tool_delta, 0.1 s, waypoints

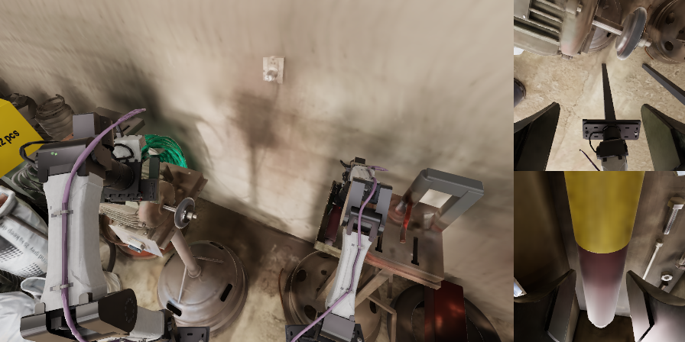R 298 879 525, -9 99 10, 91 13 -39, 54. L -303 515 358, 0 88 47, 100 -1 1, 87. Camera 1823, -2 76 65, 100 2 0

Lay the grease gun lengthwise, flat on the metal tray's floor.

R497503433499501501501 L500500500
